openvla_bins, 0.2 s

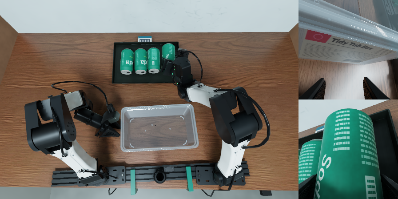R 100 -189 840, -24 -65 72, 92 9 38, 67. L -140 141 762, 79 47 39, 0 64 -77, 41. Camera 808, -2 -35 -94

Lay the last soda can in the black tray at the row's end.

128 128 128 128 128 128 157 127 128 128 128 128 128 100
